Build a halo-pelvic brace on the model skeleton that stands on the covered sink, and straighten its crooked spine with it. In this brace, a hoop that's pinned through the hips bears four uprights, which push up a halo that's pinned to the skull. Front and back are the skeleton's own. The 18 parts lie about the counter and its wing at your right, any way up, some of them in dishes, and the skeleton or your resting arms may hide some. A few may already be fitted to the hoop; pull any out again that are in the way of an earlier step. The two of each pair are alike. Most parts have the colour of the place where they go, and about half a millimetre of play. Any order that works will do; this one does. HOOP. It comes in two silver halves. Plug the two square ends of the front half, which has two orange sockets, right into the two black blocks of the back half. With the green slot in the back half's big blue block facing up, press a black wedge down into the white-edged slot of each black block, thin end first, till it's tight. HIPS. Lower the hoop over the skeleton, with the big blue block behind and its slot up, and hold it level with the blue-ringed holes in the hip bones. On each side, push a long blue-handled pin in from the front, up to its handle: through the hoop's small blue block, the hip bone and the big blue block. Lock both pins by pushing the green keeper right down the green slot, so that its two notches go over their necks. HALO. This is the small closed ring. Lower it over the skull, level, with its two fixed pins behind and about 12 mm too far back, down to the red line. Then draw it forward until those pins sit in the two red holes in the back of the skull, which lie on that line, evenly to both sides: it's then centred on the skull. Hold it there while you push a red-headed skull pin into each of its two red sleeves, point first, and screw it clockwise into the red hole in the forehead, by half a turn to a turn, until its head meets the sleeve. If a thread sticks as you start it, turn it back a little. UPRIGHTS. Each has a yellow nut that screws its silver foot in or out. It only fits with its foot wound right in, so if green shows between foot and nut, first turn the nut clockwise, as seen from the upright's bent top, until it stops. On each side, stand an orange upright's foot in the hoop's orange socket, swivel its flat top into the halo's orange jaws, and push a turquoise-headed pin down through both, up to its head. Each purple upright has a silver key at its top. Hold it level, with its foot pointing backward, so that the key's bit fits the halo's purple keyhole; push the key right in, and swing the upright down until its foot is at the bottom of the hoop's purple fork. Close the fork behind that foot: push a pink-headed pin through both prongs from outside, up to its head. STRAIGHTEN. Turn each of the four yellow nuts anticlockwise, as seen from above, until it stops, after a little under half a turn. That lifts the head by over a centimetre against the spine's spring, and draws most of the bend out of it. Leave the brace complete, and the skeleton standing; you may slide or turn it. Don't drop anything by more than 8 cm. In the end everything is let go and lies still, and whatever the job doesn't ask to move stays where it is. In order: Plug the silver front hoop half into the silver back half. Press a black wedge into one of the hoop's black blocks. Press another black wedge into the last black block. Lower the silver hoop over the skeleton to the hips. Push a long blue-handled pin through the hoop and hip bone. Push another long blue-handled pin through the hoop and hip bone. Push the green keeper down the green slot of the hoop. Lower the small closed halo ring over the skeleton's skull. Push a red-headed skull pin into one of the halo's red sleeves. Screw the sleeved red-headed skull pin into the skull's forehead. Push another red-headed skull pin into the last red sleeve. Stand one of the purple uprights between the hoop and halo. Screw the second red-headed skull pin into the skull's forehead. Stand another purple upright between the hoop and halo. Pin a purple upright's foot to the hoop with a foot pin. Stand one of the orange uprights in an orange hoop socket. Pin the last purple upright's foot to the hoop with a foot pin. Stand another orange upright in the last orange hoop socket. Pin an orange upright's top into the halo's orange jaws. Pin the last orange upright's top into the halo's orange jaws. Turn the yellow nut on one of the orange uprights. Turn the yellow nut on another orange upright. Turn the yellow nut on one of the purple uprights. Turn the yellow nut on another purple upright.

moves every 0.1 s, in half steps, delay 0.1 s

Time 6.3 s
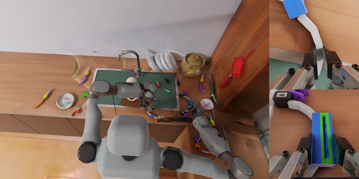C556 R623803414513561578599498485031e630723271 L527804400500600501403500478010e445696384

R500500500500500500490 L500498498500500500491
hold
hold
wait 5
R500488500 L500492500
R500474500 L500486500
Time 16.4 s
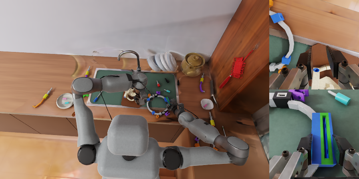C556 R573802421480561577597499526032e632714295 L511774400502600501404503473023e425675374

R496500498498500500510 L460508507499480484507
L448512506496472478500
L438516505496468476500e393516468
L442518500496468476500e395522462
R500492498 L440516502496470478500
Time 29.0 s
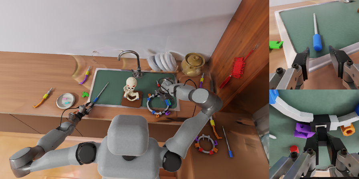C556 R549795438482590539404492474017e592667347 L410799418544531584589500454031e355722286

R502514494
R502514494
R501514492
R501514492
R501514492
R501514492
R501514492
R501514492
R501514492
R501514492
R501514492
R503510492
R503506492
R503504492
R503502492
R504502494498500498514
R504502494498500498513
R502502496500500498510
hold
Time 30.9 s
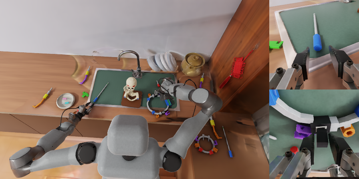C556 R549795437482591539404492474027e592667347 L410799418544531584589500454031e355722286

hold
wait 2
R505494492
R509488483
R521482480502502500505
R529480480504506500505
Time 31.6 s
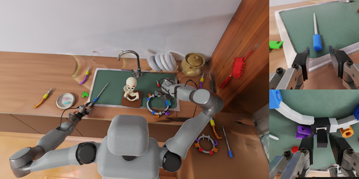C556 R550794435483590539404493474029e593666344 L410799418544531584589500454031e355722286

R554488504514514499500
R572496525520520497500
R597504537524528496500e531514482
R606502546528530496500
R618508547528532496500
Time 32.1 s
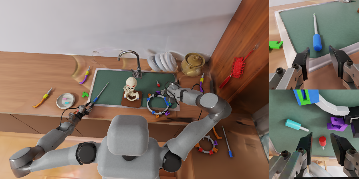C556 R568791441493582556400498491033e600667338 L410799418544531584589500454031e355722286

R616510548528532498500
R610510548526532496500
R602512547524530496500
R575518543518520499500
R557524538512514499500
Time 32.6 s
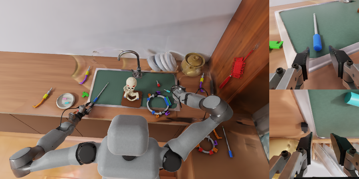C556 R595792454513566574402500517033e605675339 L410799418544531584589500454031e355722286

R535518534508508499500
R520516527
R509510517502502500500
R507506512
R502504504
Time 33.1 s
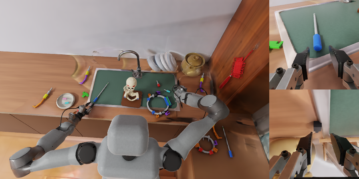C556 R602795460518563576403500523033e605681344 L410799418544531584589500454031e355722286

hold
hold
hold
R503510510
R505516520
R510526529500502500500
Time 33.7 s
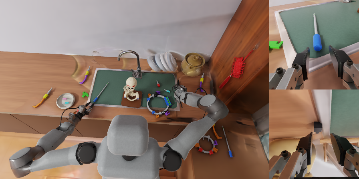C556 R603797461518563576403500523033e605683345 L410799418544531584589500454031e355722286

R513530535
R512530533
R514526531500502500500
R510518521
R505512512
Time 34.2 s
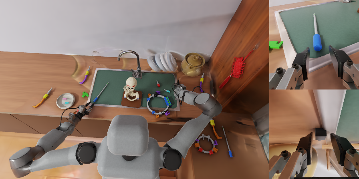C556 R605803469519562576403499524033e602688351 L410799418544531584589500454031e355722286

R502506504500500500475
R500502500500500500475
R498500500500500500483
R500500500500500500492
R500500500500500500492
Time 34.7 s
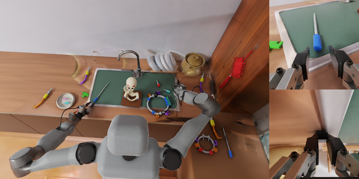C556 R606804470519562576403499524016e602689352 L410799418544531584589500454031e355722286

R500500500500500500492
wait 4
R500488500
R500476500
R498452496500504504490
R497440488500508506490
R489444481501516514490
R480456471500522522490
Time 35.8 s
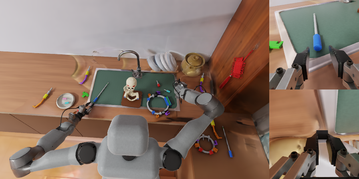C556 R605795468520563575404496529016e604685348 L410799418544531584589500454031e355722286

R468474452497534536490
R459482439498544548490
R446484426498554558490
R441484414499562566490
R437482412499562568490
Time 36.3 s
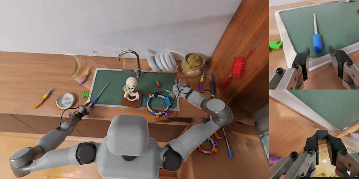C556 R597790453521573565434462564017e612684336 L410799418544531584589500454031e355722286

R437482410497562568490
R440482416499562564490
R442482418499560562490
R449486428498550554490
R457488439499542546490
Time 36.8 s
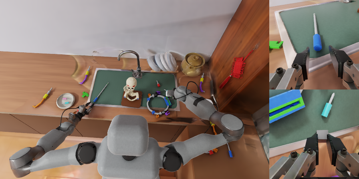C556 R583787430508584554509446584017e624693318 L410799418544531584589500454031e355722286

R462490447499538540490
R466490450499536538490
R472486444499540540490
R467490434497546546490e507482431
R465490436497544542490e511502431
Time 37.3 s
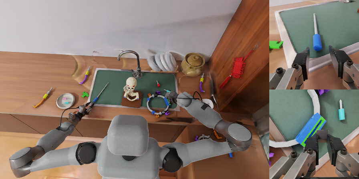C556 R573785416493585552559461571017e627692305 L410799418544531584589500454031e355722286

R468490442499540538490
R470492450501532534490
R473492458500526530490
R475492464500526528490e506530449
R475492466500526526490e495490458
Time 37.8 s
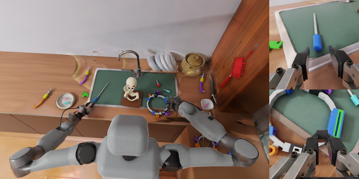C556 R566783403484582555587487547016e630698289 L410799418544531584589500454031e355722286

R475494462500526528490
R477498460498528528490
R488518469497518516490
R491530483498506506490e494480506
R495526492e497484512
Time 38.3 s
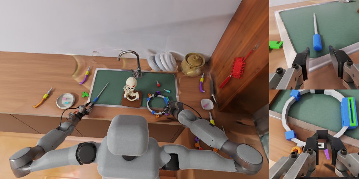C556 R561783396478578558596506528017e628692282 L410799418544531584589500454031e355722286

R498518494
R498506498
hold
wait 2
R502504500
R504506498500502500490
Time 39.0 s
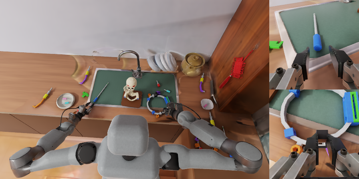C556 R560786395478579558596507527017e628690283 L410799418544531584589500454031e355722286

R504510498
R502512498
R500514500
R500514500
R500514500e501500510
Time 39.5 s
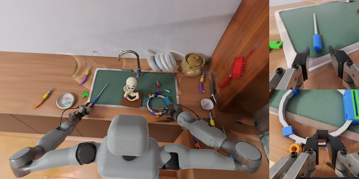C556 R560789394478579558596507527017e628692284 L410799418544531584589500454031e355722286

R500512500e501498510
R502512500
R502512500
R502508502
R502504502
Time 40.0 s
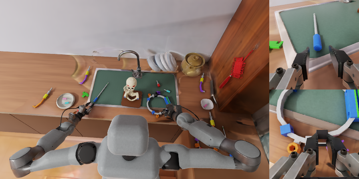C556 R560792394478579558596507527017e629693285 L410799418544531584589500454031e355722286

hold
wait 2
R500504500
R498506500
R500508500
R500510498
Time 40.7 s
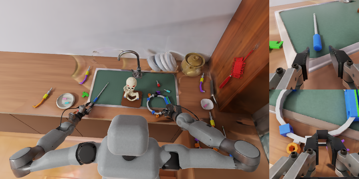C556 R560792395478578558596507526017e629694286 L410799418544531584589500454031e355722286

R502510498
R504512498
R502514496
R502514494
R501516492
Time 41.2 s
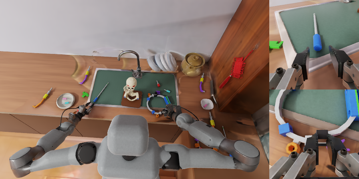C556 R560793395478578559596507527017e630696286 L410799418544531584589500454031e355722286

R499518490
R499520492
R501520492
R501518492
R503516490
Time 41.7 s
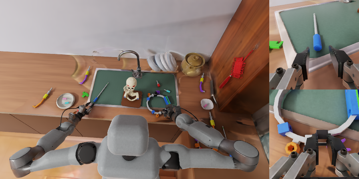C556 R560794396478577559596506527017e630697286 L410799418544531584589500454031e355722286

R503514490
R503514490
R503514490
R503512490
R503512490
R503514490
R503514490
R503512490
R503512490
R503512490
R503512490
R503510490
R503506490
R503504492
R501502492
R502502494496500498514
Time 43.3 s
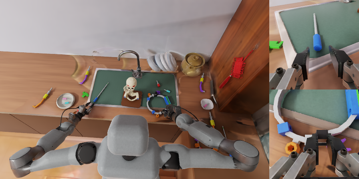C556 R560795395478578559596507526017e630697286 L410799418544531584589500454031e355722286

R500502494498500498513
R498500498500500500510
R496496502
R498496502
R498496502
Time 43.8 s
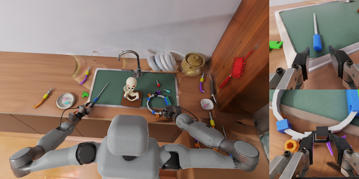C556 R561796394479579557596507526028e630696286 L410799418544531584589500454031e355722286

R498496502
R502488494
R507478485
R515466485504500500519
R519456491506500500519
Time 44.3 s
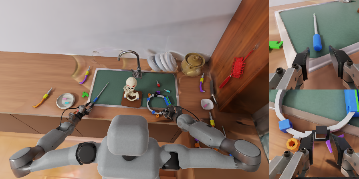C556 R561792393479578558596507526031e628690285 L410799418544531584589500454031e355722286

R525446508510500499513
R526440526512502499500
R535462546516502499500
R542482559522500498500
R542514553518502499500
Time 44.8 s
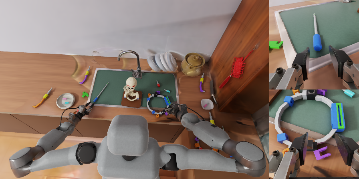C556 R568781399479571567596503528046e623680280 L410799418544531584589500454031e355722286

R535536546514502499500
R527556544512502501500
R523566544510502501500
R513556535
R506538530
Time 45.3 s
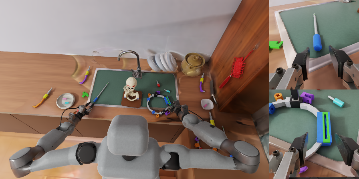C556 R574791410479563575596499528046e630697285 L410799418544531584589500454031e355722286

R503520520
R503510512
R504504506
R502502502
hold
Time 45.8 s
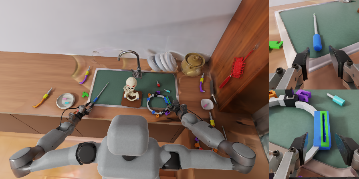C556 R574795414479562576596499527046e632709286 L410799418544531584589500454031e354722286

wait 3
R499512510 L505504510
R497520520 L509506517
R495532536502502500500 L514512531
R494538551 L517516539500500498500
R493526539 L519516537
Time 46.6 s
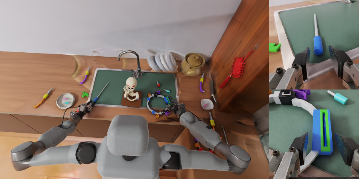C556 R573801419480563575596497527046e632722286 L412800423544530585589500454031e354719295

R500506522 L516518531
R501500508 L512514521
L507514510
R498500500500500500474 L500510502498498500476
R498500500500500500474 L498506500500498500476
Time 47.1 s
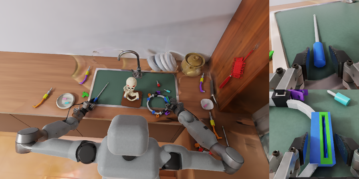C556 R573803423481562576596498526043e630734286 L416802429544530585589500454028e354713312

R500500500500500500481 L500504498500500500484
R500500500500500500490 L500504496498500500493
R500500500500500500490 L498502498500500500493
R500500500500500500490 L498504498500500500493
L500504498
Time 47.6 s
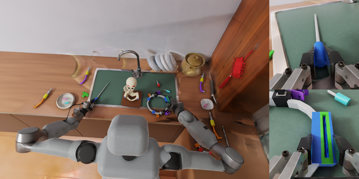C556 R573803423481562576596498526031e630734286 L416802429544530585589500454016e354713312

hold
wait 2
R500486500 L500490498
R500474500 L500478498
R496446502502498500490 L504456494500500496490
R492428503502496502490 L509436491499500492490
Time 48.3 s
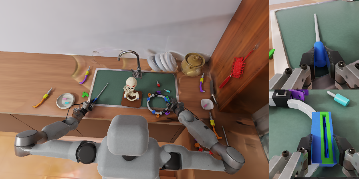C556 R573800422480563575596498526031e631730286 L415802428544532584589499454016e354715306

R484414499504492504490 L520430476499498484490
R478410496506488504490 L531434462498498478490
R461394493508480505490 L545458434494498468490
R449382488509474509490 L552474416489496463490
R445380492511474507490 L551490410485496463490
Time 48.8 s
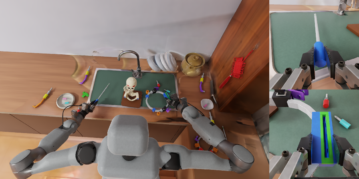C556 R566779420468559574593502538031e632714285 L422791416548529583588479456016e356725281

R448388498508474505490 L552488414487498465490
R444396502508470503490 L548490418488498467490
R451396514510470501490e502498522 L544492423488496467490
R449402522508470501490e487410547 L542492423488496467490
R444410526506468498490 L544494423488498469490
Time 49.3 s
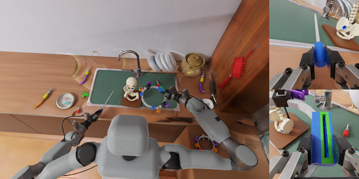C556 R552752419447553567579502561031e631704288 L434790395554524580577448464016e363727262

R433414539506464494490 L548494414487498465490
R427414548505460492490 L551494406485496461490
R418426560505460490490 L551496404483494461490
R413440567501462492490 L551494406483496461490e540480441
R418458562500470494490 L540496423486496469490e535484453
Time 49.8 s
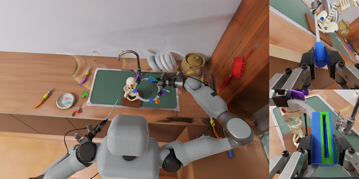C556 R532732428430555546553496585031e618674311 L447790372559517579557422474016e370723249

R428466559500476496490e437476601 L530498442490496475490
R424478558498476496490 L516496471495498486490
R413482565496476496490 L501500492
R409486567496476496490 L496498502
R411488571496478496490 L496496504
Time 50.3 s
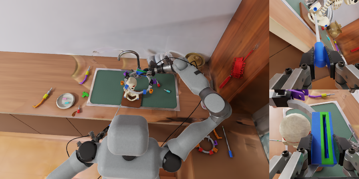C556 R511726442424560526530498595031e598667339 L452790361561514578545413481016e374720243

R425494564498482496490 L496496504
R436498555498484498490 L498496504
R466512535500492500490
R488524521
R499518508
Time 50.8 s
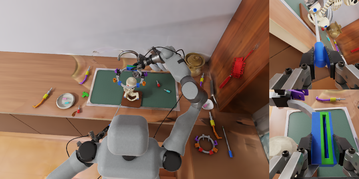C556 R495728453423562514517499599031e580671358 L452789362560513579545413480016e374720243

R498512502e505518508
R498506500e504514506
hold
R496498500
R496496500
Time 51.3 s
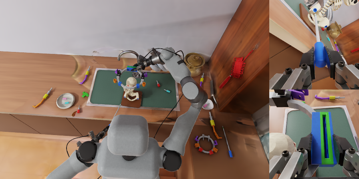C556 R495730453423562514517499599031e581673359 L452789362560513579545413480016e374720243

R496496500
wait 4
R500512502
R502526502
R502554500
R506574498498500500490
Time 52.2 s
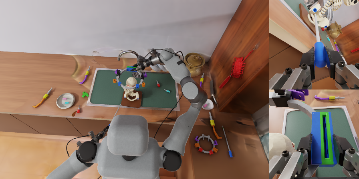C556 R495733454423562514517499598031e581675359 L452789362560513579545413480016e374720243

R506588496
R506588496
R504586496
R506586496
R506584496
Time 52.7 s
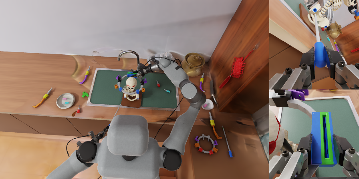C556 R496753454422561514518499598031e583682363 L452789362560513579545413480016e374720243

R506584496
R506586496e509550515
R506586496e507552516
R502576496
R502570498
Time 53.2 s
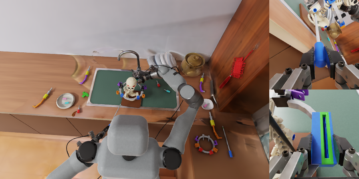C556 R497774454423562514518500598031e584693366 L452789362560513579545413480016e374720243

R502562498
R504560498
R504550500
R504544500
R502530498
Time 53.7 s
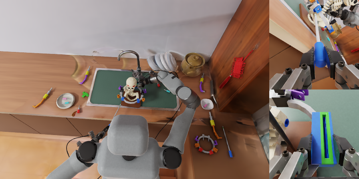C556 R497788454422562514518500598031e583700368 L452789362560513579545413480016e374720243

R502518498
R500508500
hold
hold
hold
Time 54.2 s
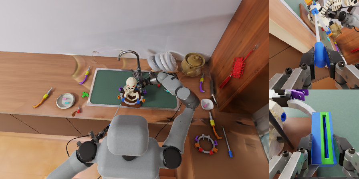C556 R497791454422562514518500598031e582702369 L452789362560513579545413480016e374721243

hold
L503498512
L506498524500504500490
L510494529500506500490
L506494532498506502490
L510496525
L512496521
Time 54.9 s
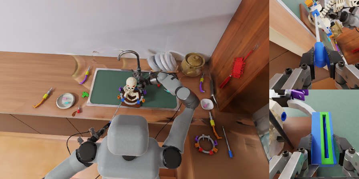C556 R497791454423562514517500598031e582702369 L453789368562515577545413481016e371724247

L511500517
L511500515
L509500517
L509498517
L509498517
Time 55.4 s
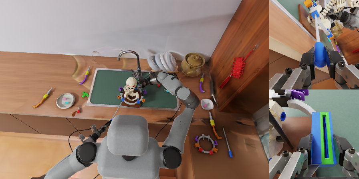C556 R498791454423562514518500598031e582702369 L455789373562515577545413480016e369728250

L511500517
L509500515
L509500513
L507500512
L507500510
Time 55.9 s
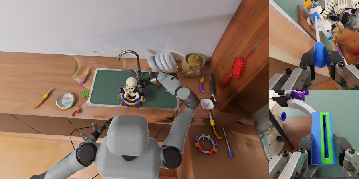C556 R498791454423562514517500598031e582702369 L457789376562515577545413480016e368731253

L507500510
L507500512
L505500508e502512502
Le504508498
hold
